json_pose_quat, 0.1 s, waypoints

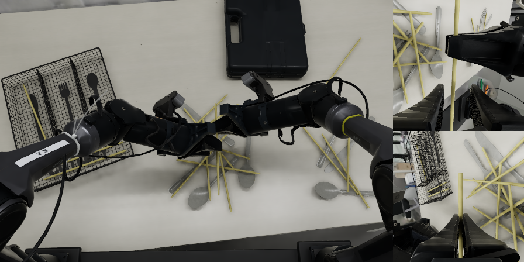R 288 -67 133, 7 77 -63, 0 -63 -78, 4. L 237 -48 149, -2 -78 -62, 0 -62 78, 31. Camera -2 0 849, 37 -3 -93, -3 -100 2
{"right": {"position": [0.288, -0.067, 0.133], "rotation": [0.429, -0.902, 0.016, -0.033], "gripper": 0.004}, "left": {"position": [0.237, -0.048, 0.149], "rotation": [0.434, 0.901, -0.004, -0.009], "gripper": 0.031}}

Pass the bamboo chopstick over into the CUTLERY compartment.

{"right": {"position": [0.288, -0.067, 0.130], "rotation": [0.426, -0.904, 0.017, -0.033], "gripper": 0.000}, "left": {"position": [0.240, -0.054, 0.141], "rotation": [0.433, 0.901, -0.013, -0.001], "gripper": 0.032}}
